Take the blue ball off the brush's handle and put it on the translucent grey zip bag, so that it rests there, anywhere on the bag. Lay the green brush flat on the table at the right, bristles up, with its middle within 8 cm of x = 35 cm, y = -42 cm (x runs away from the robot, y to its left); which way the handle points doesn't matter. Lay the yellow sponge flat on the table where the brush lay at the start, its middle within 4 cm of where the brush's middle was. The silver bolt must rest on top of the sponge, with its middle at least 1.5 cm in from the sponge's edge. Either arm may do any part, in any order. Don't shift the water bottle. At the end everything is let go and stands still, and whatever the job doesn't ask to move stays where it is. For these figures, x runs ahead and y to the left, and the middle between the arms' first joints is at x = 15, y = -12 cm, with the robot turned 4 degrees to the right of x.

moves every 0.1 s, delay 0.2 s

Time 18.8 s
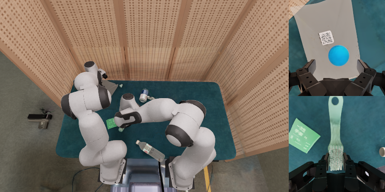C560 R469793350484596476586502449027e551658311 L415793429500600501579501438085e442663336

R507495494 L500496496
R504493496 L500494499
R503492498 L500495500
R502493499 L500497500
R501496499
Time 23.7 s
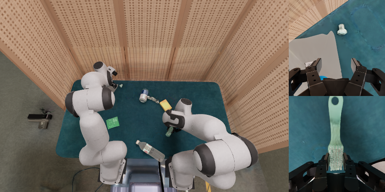C560 R561793342485595474585499447027e579648276 L439792440511598515581500442061e446663337

R540496493502497500490 L513504513504498496500
R539502492502497501490 L513504512504498497500
R539509491501497501490 L513504514505498497500
R542515491501497500490 L515504515505498496500
R538527493501497500490 L518506516505498496500
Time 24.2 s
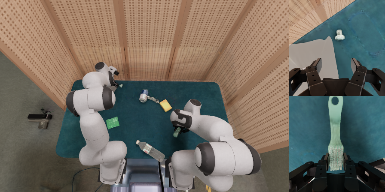C560 R575794340484595474585499447027e580648276 L443792443512598518582501443061e447664338

R531540495501497499490 L520508516505498495500
R522539495499496499490 L516507515505498496500
R515542495498496499490 L515511516505498496500
R510541496497496500490 L515513517506498496500
R506534500498497500490 L512519515506498495500
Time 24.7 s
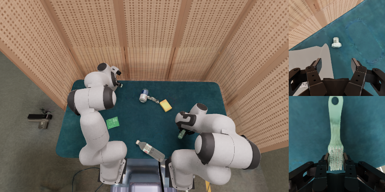C560 R584803338485596477585500447027e581648284 L449794445515596522583500444061e447665340

R503528502499497501490 L509523513507498495500
R502519505 L504519510505499496500
R501511506 L499513508504500497500
R501506506500498501535 L498506507503500498500
R501504506500499501535 L498500508503500498500
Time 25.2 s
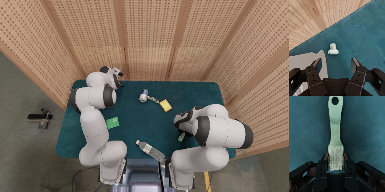C560 R585812337486596475586499448027e582650299 L452800447517595526584500446061e446668343

R500503505501499501535 L500498508503500498500
R500503504500499501525 L500498508503500498500
R500504503500499501512 L500499507
R501504502 L499500506
R501503501 L499502504
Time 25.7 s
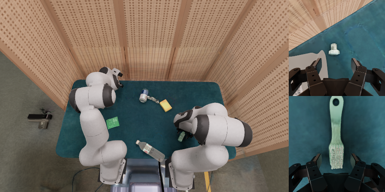C560 R585812338486596475586500449062e581650301 L452800448518594528584500446061e446669344

R500502500 L500503503
L501503501
L501502500
hold
hold
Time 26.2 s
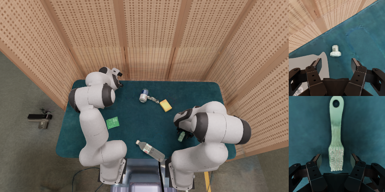C560 R586813338486596474586499449061e581651302 L452800449519594529584500446061e445669344

R499484501501500500524
R498469502501500500524
R498454502501500500521
R499454502501500500508
R498452509503496498500
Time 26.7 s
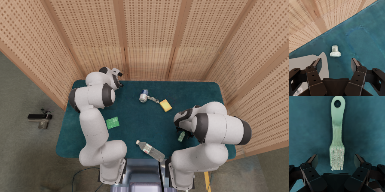C560 R585810339485595473587500450085e581650298 L452800449519594529584500446061e445670345

R496453514504490497500
R496458515504488496500
R492468523504486495500
R490477530504484494500
R490485530503483494500
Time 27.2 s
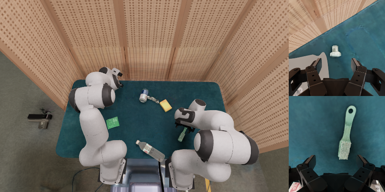C560 R581796347486596477591503460085e580648284 L452800449519594529584500446061e445670345

R489491532503482495500
R490496535502481495500
R494500534502482495500
R494503539502481495500
R493504542503481496500
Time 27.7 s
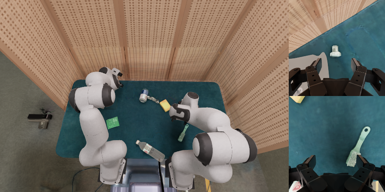C560 R573791360493598482598503480085e579648286 L452800449519594529584500446061e445670345

R494504540503482496500
R493504542504481496500
R493503543504481496500
R494502541504482496500
R493501542504481496500
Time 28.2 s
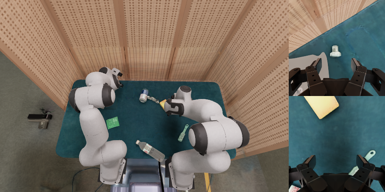C560 R567792374497599487600504502085e577649297 L452800449519594529584500446061e445670345

R493501544505481497500
R494501542504482497500
R494502544505482497500
R495503543505482497500
R496504540504483497500
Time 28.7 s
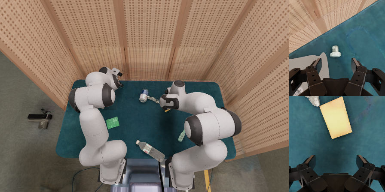C560 R560792389498600492597504525085e574652307 L452800449519594529584500446061e445669344

R499503531503487497500
R503507524503489497500
R505510519503490497500
R507511515503491497500
R508510513503492497500
